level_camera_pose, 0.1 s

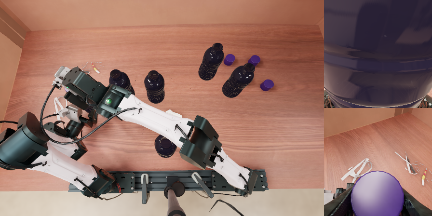R -317 566 258, -75 52 40, 47 -1 88, 47. L -322 713 254, 36 13 92, 93 -1 -36, 75. Camera 787, -2 95 31, 100 2 0
R421642314425552540547499588047 L419678314536513592593499464075

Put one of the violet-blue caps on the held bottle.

R421645314426555539546500589041 L419678314536513592593499464069
